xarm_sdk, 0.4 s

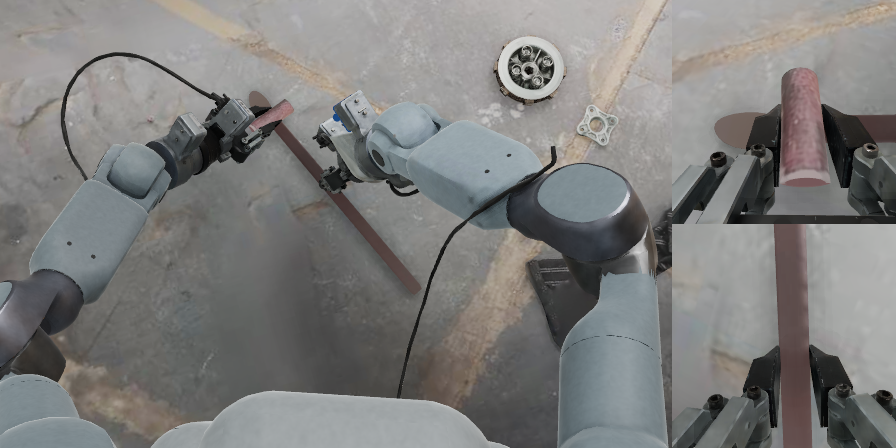R 468 45 15, 1 36 -93, 66 -70 -27, 20. L 567 142 35, 55 -58 -60, -73 -68 -1, 26. Camera 104 8 1442, 20 1 -98, 6 -100 0
right.set_servo_cartesian([467.8, 45.2, 15.3, -164.0, -14.3, 39.0])
right.set_gripper_position(165)
left.set_servo_cartesian([566.8, 141.9, 35.5, -179.5, -52.9, -47.3])
left.set_gripper_position(220)

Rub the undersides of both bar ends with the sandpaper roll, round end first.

right.set_servo_cartesian([468.2, 43.3, 14.2, -164.4, -14.1, 39.0])
right.set_gripper_position(0)
left.set_servo_cartesian([546.3, 129.2, 28.4, -180.3, -52.1, -47.0])
left.set_gripper_position(0)
